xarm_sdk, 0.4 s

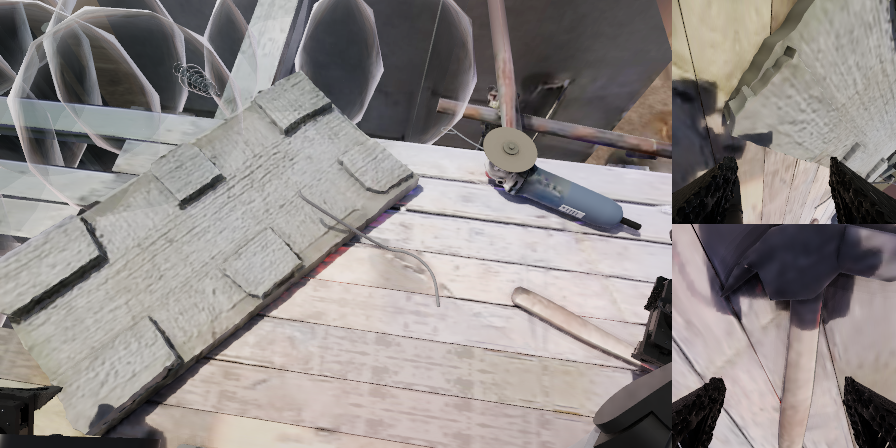R 292 -432 74, 4 -2 -100, -94 34 -4, 85. L 45 404 125, 47 -11 -88, 88 10 46, 65. Camera 53 20 796, 44 6 -90, 15 -99 0
right.set_servo_cartesian([292.0, -431.9, 73.6, -177.7, -0.3, -109.8])
right.set_gripper_position(765)
left.set_servo_cartesian([45.2, 403.6, 125.0, 152.2, 8.1, 92.0])
left.set_gripper_position(586)

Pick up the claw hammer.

right.set_servo_cartesian([283.7, -428.2, 64.9, -180.3, 0.4, -111.0])
right.set_gripper_position(756)
left.set_servo_cartesian([51.0, 397.7, 126.3, 149.6, 10.8, 92.9])
left.set_gripper_position(581)
